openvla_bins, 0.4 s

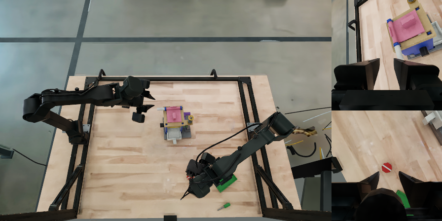R 136 297 911, -31 33 89, 44 -78 44, 45. L -59 -38 912, 67 5 74, -15 99 7, 23. Camera 1027, 1 -42 -91

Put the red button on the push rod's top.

131 134 132 148 88 126 160 128 128 128 128 128 128 75
